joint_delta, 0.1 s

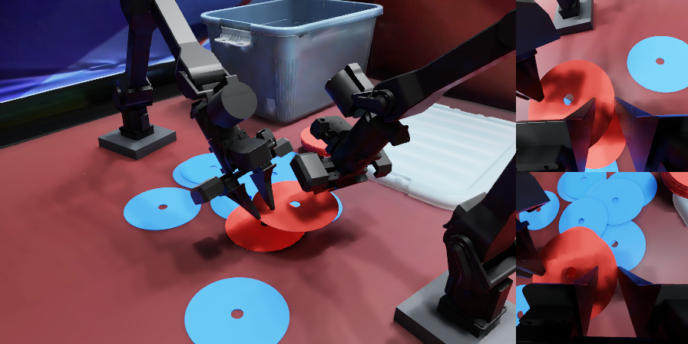R joints -4 75 35 -19 -4 6, 49 -134 85, 4 52 -85, 96 -26 -12, 27. L joints -23 123 89 -21 -12 2, -72 -98 82, 9 -58 -81, -98 11 -19, 26. Camera -516 -527 499, 62 62 -49, 71 -71 0

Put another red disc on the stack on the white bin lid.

R391581615459443420499 L578400382543538582499
